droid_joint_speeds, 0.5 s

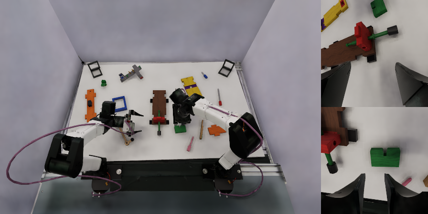R joints 40 92 66 -48 4 35, 240 -95 83, 27 13 -95, 8 -99 -11, 34. L joints -12 75 29 -4 67 77, 232 111 97, 5 -95 -30, -88 10 -46, 78. Camera -184 -1 961, 51 1 -86, 0 -100 -1

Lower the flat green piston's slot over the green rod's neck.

[0.01, 0.01, 0.01, -0.04, 0.06, -0.02, 0.63, 0.00, 0.00, 0.00, 0.00, 0.00, 0.00, 0.16]
